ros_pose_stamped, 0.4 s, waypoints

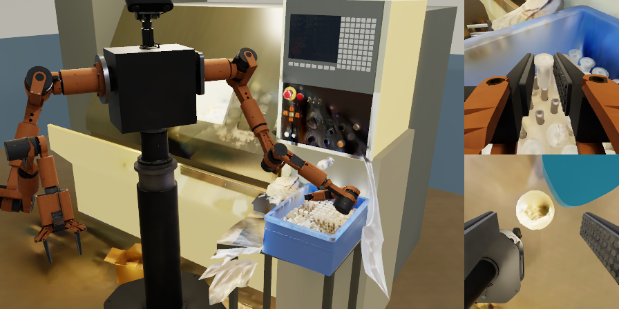R 366 -392 282, 25 4 -97, -1 -100 -4, 72. L 138 631 151, -88 9 -46, 9 100 1, 18. Base. Camera 1553 -477 992, -83 43 -34, 46 89 0
right_pose: {position: {x: 0.3661, y: -0.3920, z: 0.2817}, orientation: {x: -0.992, y: 0.007, z: -0.124, w: 0.020}}
right_gripper: {position: 0.0722}
left_pose: {position: {x: 0.1378, y: 0.6309, z: 0.1514}, orientation: {x: -0.036, y: -0.854, z: -0.028, w: 0.518}}
left_gripper: {position: 0.0183}
base: {forward: 0.0000, left: 0.0000, turn_left: 0.000}

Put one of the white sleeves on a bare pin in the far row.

right_pose: {position: {x: 0.3660, y: -0.3920, z: 0.2818}, orientation: {x: -0.992, y: 0.007, z: -0.125, w: 0.020}}
left_pose: {position: {x: 0.1380, y: 0.6304, z: 0.1479}, orientation: {x: -0.037, y: -0.855, z: -0.029, w: 0.517}}
left_gripper: {position: 0.0139}
